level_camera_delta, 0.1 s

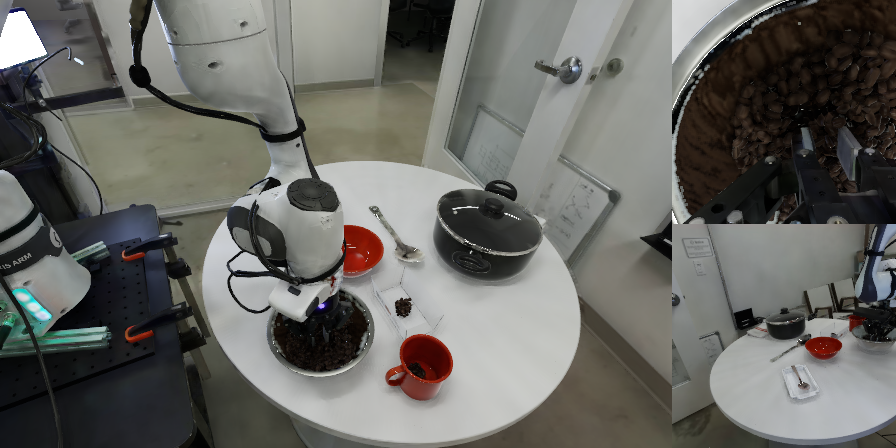R -16 624 401, 2 100 0, 97 -2 24, 23. Camera 658, 2 64 77, 100 -3 0

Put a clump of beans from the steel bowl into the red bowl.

R493488498500500502477
